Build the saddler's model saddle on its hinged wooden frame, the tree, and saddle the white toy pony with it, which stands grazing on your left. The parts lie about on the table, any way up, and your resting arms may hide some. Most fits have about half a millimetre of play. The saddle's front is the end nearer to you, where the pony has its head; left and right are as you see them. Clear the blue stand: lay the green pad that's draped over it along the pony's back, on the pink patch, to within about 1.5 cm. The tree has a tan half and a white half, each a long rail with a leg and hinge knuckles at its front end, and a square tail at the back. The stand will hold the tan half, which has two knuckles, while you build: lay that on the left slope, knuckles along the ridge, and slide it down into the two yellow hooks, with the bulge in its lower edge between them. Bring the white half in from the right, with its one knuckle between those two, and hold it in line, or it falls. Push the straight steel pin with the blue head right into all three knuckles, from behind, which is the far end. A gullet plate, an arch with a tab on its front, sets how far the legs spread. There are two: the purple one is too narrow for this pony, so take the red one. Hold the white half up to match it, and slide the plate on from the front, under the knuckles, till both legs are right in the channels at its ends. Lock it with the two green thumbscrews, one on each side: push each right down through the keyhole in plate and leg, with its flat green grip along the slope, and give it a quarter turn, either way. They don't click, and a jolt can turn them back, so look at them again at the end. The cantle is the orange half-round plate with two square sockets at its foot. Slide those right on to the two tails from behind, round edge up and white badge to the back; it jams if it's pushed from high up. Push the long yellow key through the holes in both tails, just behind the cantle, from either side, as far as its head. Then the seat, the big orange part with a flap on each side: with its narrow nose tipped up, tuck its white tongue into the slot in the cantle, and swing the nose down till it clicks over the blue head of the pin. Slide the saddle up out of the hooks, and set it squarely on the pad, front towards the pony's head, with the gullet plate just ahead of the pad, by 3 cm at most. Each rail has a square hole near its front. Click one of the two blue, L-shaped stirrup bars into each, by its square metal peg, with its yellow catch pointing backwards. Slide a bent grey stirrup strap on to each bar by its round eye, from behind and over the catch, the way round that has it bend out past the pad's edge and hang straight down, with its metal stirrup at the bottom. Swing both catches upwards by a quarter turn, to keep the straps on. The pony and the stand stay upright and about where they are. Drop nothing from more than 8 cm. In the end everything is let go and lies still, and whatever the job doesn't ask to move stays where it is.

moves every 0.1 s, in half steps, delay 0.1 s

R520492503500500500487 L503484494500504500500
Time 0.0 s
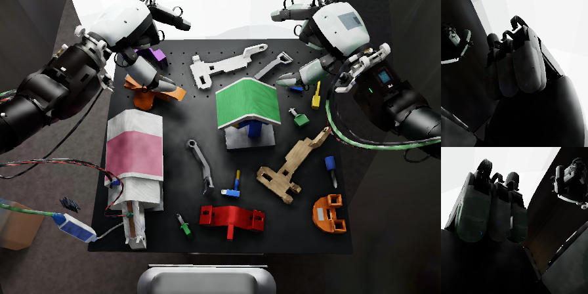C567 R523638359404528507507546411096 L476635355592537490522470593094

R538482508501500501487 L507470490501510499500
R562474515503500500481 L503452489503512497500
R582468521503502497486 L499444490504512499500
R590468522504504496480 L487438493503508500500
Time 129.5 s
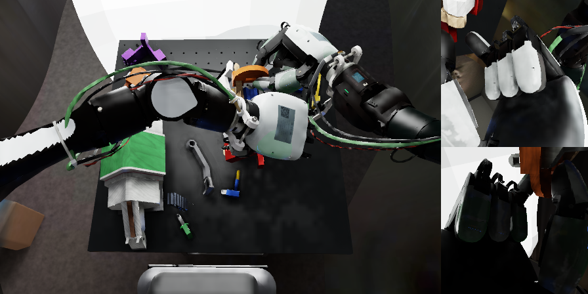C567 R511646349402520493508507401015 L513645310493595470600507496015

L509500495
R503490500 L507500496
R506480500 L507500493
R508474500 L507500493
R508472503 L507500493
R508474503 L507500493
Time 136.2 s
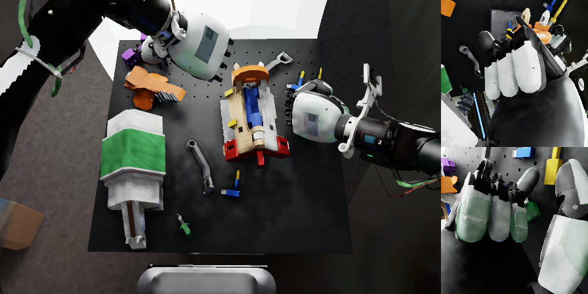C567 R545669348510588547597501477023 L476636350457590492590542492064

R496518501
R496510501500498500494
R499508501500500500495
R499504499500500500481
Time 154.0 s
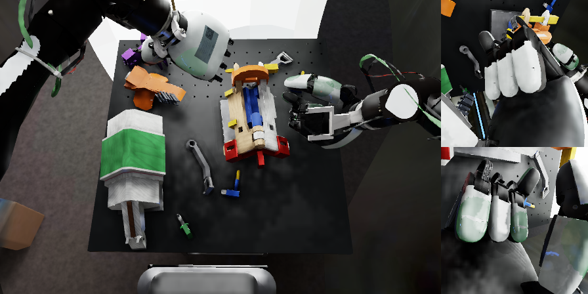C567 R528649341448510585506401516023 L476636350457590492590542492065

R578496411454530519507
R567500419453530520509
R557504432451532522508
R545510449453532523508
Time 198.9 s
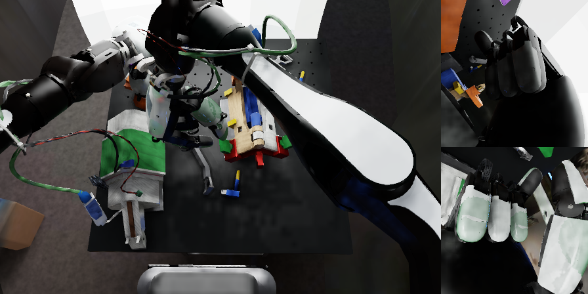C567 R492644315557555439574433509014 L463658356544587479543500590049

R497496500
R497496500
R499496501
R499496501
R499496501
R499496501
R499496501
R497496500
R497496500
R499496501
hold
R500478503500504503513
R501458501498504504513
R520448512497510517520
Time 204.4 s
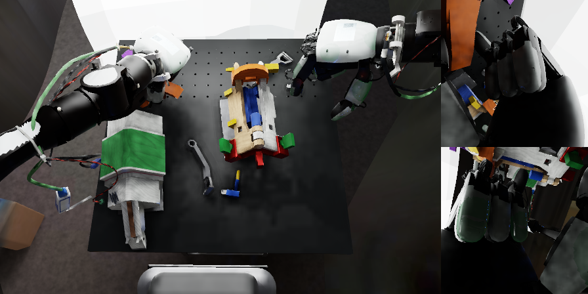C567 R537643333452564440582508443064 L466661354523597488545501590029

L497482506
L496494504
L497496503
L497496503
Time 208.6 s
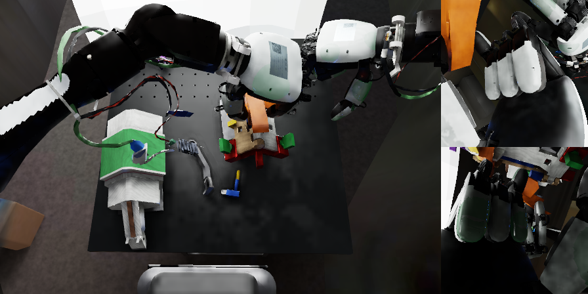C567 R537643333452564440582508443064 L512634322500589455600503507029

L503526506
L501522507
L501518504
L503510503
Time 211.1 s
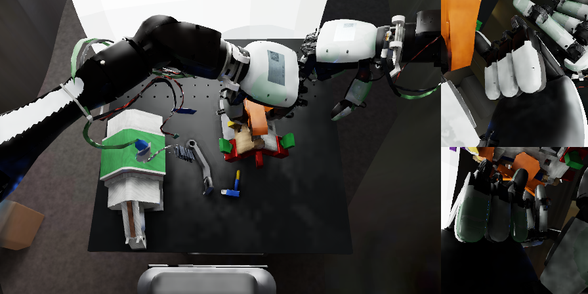C567 R537643333452564440582508443064 L513641325501589455600502507029

L497502503503500500490
L497502506
L497504506504500502490
L497504506
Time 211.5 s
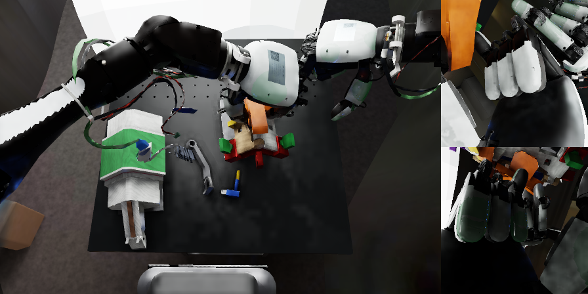C567 R537643333452564440582508443064 L513641326501590456600502507029

L498504504506500500490
L498504504
hold
L496500501
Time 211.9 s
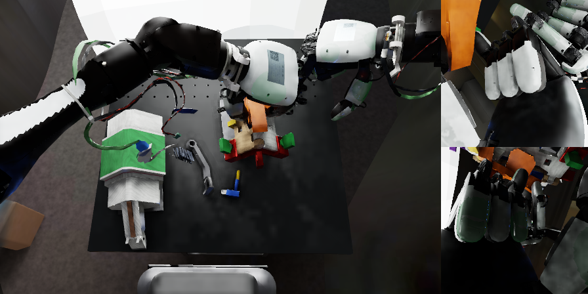C567 R537643333452564440582508443064 L513642327501591458600502507029

L496500501
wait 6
L500504500503500500490
L501506499507500502490
L500508497510500502490
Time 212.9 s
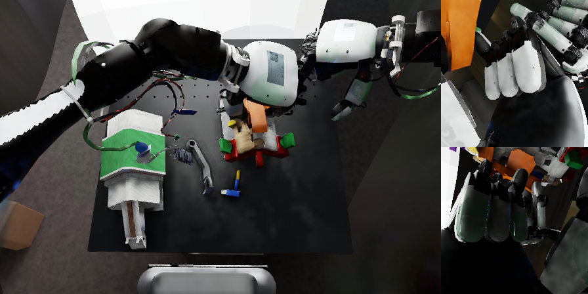C567 R537643333452564440582508443064 L512642327501591459600502507029

L500508497508500500490
L500508497508500500490
L500508497508500500490
L500508497507502502490
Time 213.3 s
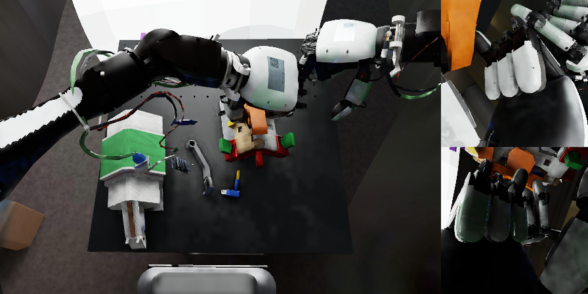C567 R537643333452564440582508443064 L513643327502593464600501508029

L500508497507502502490
L501508499507502502490
L500508500508502500490
L501508499508502500490
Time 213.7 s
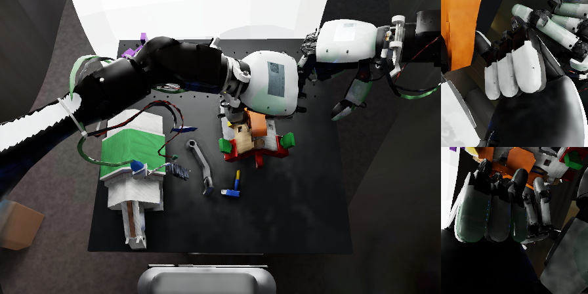C567 R537643333452564440582508443064 L513644327502595468600501508029

L501508499507500502490
L501508499507500502490
L501508499508500500490
L500508497508500500490
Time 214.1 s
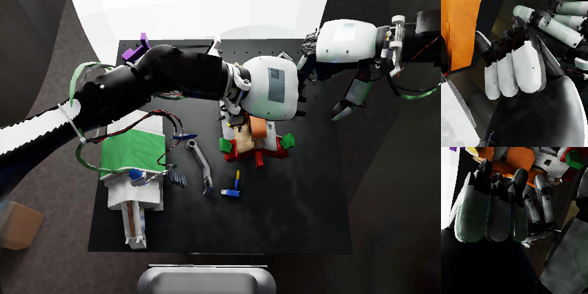C567 R537643333452564440582508443064 L513645327501596473600501508029

L500506497507500502490
L500504497
hold
L503498500497500500490
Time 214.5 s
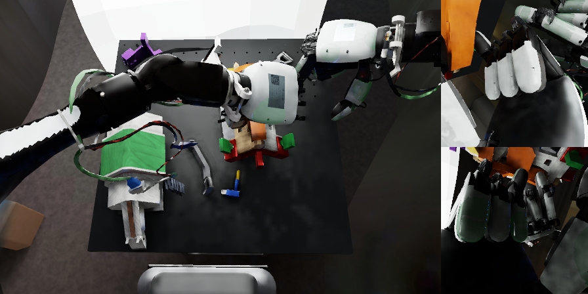C567 R537643333452564440582508443064 L512646326501597477600501508029

L504494499494502500490
L506496497
L506498500
L506498500
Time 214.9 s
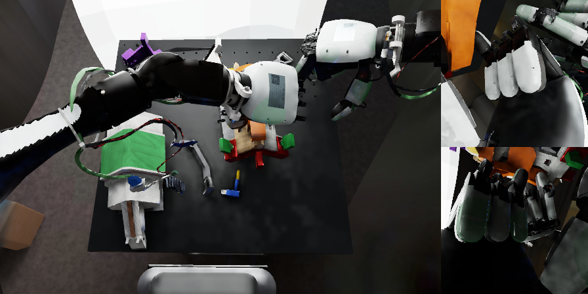C567 R537643333452564440582508443064 L512646326500597475600502507029

L504498499
L504498499
L504498499
L506498497
L504498499
L506498497
L504498499
L504498499
L506498497
L506498497
L501500499500500500517
L500502500500500500517
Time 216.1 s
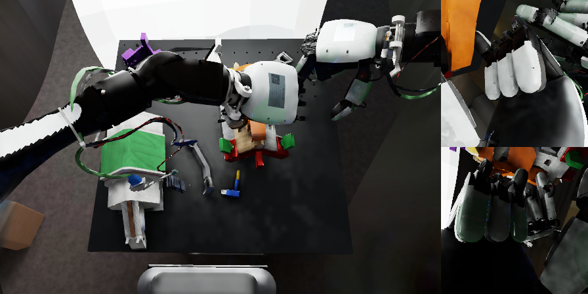C567 R537643333452564440582508443064 L512646326500597475600502507029

L501500499500500500510
L501500499500500500507
L502492496500502500506
L500484497500502500505
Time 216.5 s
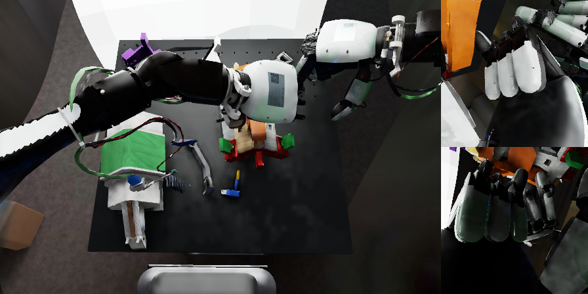C567 R537643333452564440582508443064 L512646327500597475600502508034

L501462499500500500505
L501446499
L504458499
L504480499
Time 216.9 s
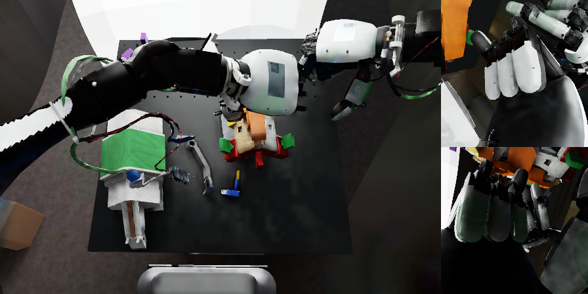C567 R537643333452564440582508443065 L512639327500597475600502509035

L503496497
L502502496
L502502496
L502502496
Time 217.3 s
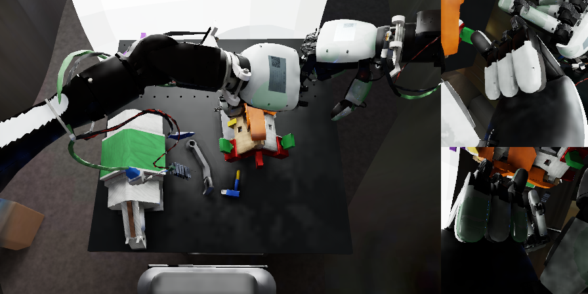C567 R537643333452564440582508443065 L512637328501597476600501509035

L503502497
L504502496
L503502494
L503502494
L504502496
L504502496
L504502496
R500502500497506491505 L502482496
R500506500493510481505 L502462496499500501500
R503504511499516470506 L497468494500490506500
R501496524505522465506 L493484493501480510500
R500476547519532465507 L496494490501476510496
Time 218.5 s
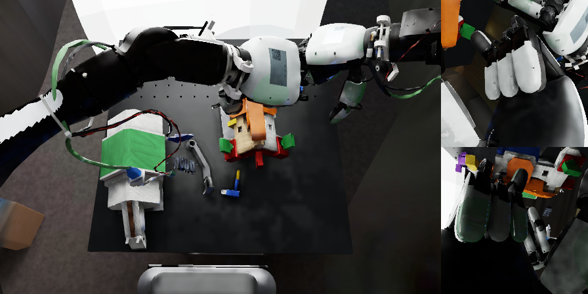C567 R537646334458568440577492436066 L510633327499597474599505515035

R500458564532536470506 L500496486503474509500
R494448583542540477507 L507490487507474502500
R492448596544542483507 L516484490509478495500
R486460607547538491507 L513490490510480490500
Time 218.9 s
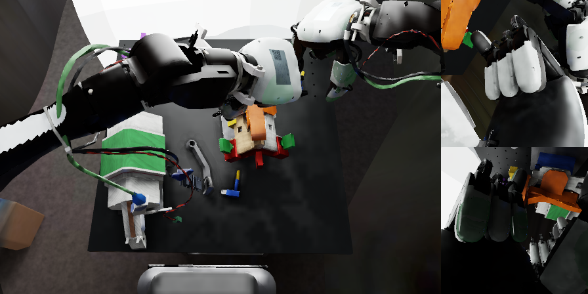C567 R538640346460585465553490416069 L509633326499597475593510536035

R479474614548534495506 L507498493512478489500
R454486605545522504507 L509500489513484485500
R430494595544508505507 L509504483512490483500
R397500569539492512507 L508506479512498480495
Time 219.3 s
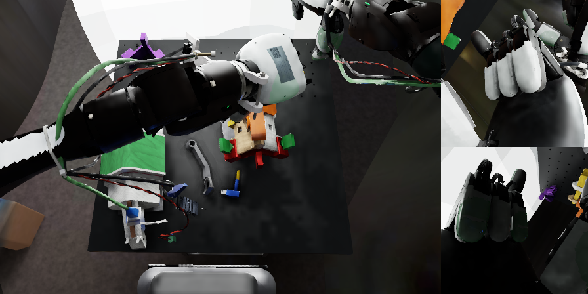C567 R534634367455589502531518407072 L511631326512598485586497551035

R375506548538476511507 L506506477513506479495
R367510520531462512507 L502508468515520480495
R368514502528452506506 L498508460514534483500
R409506501531448489507 L499508456509544489500
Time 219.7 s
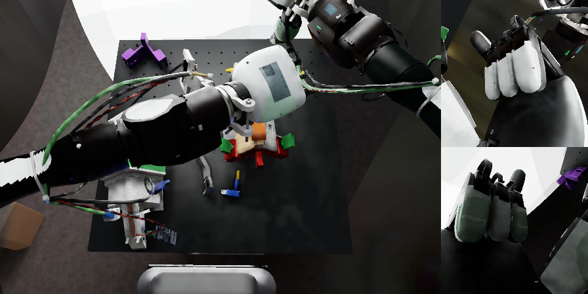C567 R514634376444582515540542419075 L514631322526596495588479542031

R445500503533448482506 L501506458506548494500
R490496507529452472506 L505514459498544507500
R518496505526456467506 L509520461494542517500
R528500492519456462505 L510522473491528520500
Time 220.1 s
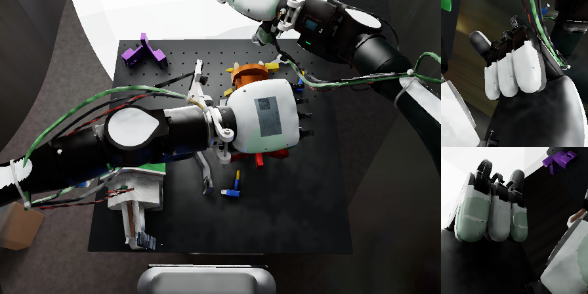C567 R505635375451586512571548448078 L515634312525596488596477513030

R525502476509454461500 L512520483491516522500
R511502456501452463500 L506518492492508524500
R494498439495450466500 L504516496494506523500
R480486427492450469500 L503516500495502518500
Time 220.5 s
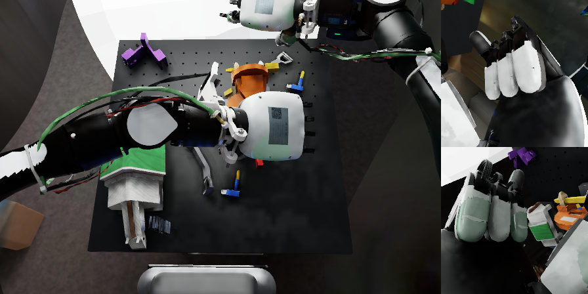C567 R512637369473596504593527475079 L514638309507598479600494506030

R472478422489450471500 L500516503497500514500
R477480433492458477500 L504522496498500507500
R487488449493468481500 L506530489
R496508473497484489500 L505530487
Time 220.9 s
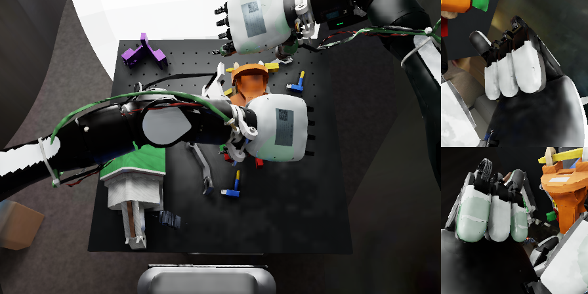C567 R509636355493599491600508503079 L513642310500598478600502506030

R499524490 L502528490
R501528499 L504516493
R506528497 L504506496
R504516499 L504502496
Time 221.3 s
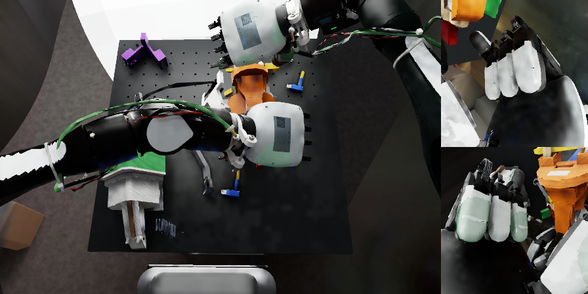C567 R508639353497599490600504508079 L513646309499598478600503507030

R501504499 L503500497
L503500497
L503500497
L504500496
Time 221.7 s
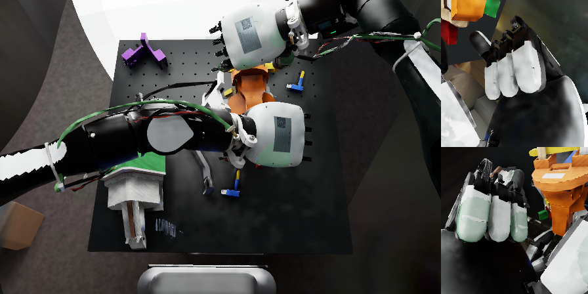C567 R508640352497599490600504508079 L513646309499597478600503507030

L504500496
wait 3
R500514497 L502512496
R499524496 L502522493
R502526493496500498500 L500524492
R502524493 L500520494
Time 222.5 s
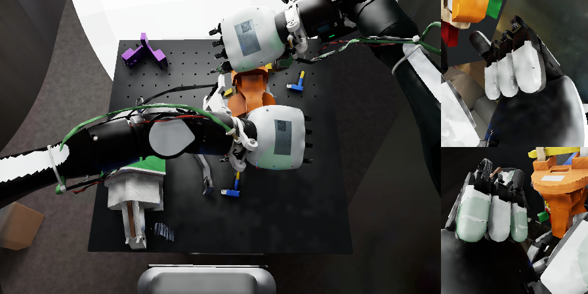C567 R508642352497599490600504508079 L514648309499598478600502507030

R499520496 L500516497
R497518497 L500516497
R499518496 L499514499
R499514496 L499510499
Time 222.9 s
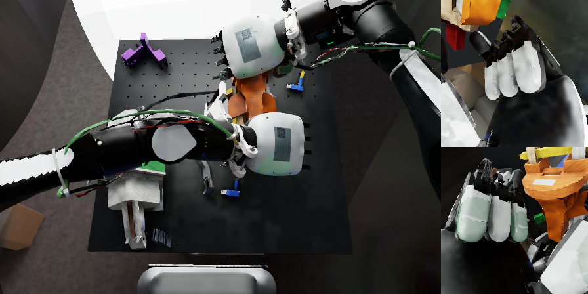C567 R508645351497599489600504508079 L514651308499598478600502506030

R499512499499500499496 L499508499497500500492
R499510499 L499510499497500500492
R499508499500500500494 L499510499500500500488
R499508499500498500495 L500508500500500500492
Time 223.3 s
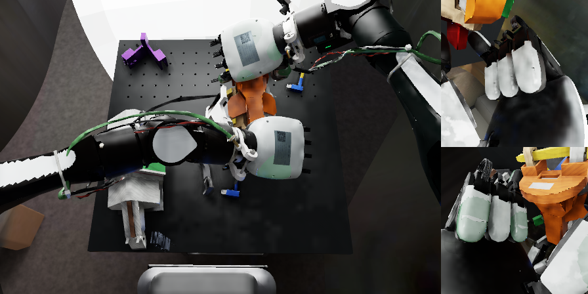C567 R508647351497599488600504508079 L514652307499597477600502505023

R501506499500500500478 L499504501500498500482
R500504497500500500479 L499502501500498500485
R499502499500500500487 L499500501500500500495
R500502500500500500490 L499500501500500500495
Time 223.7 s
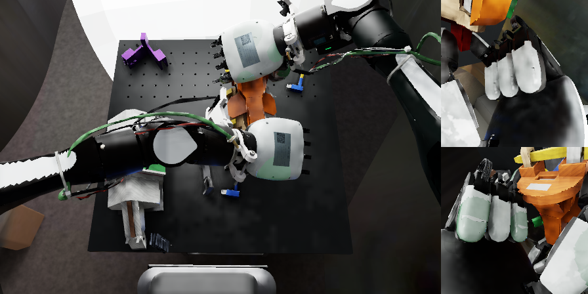C567 R508648351497599489600504508069 L514653307500597477600502506010

R500502500500500500490 L499502501500498500495
R500502500500500500490
hold
hold
L498500504
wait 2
R504498502 L503498500
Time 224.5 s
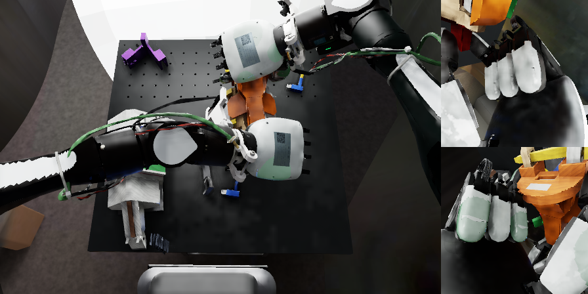C567 R508648351497599489600504508069 L514653307500597477600502506010

R510494502500502500490 L507496499
R511490503 L511492500
R511488503 L514490500
R514488503 L516488499
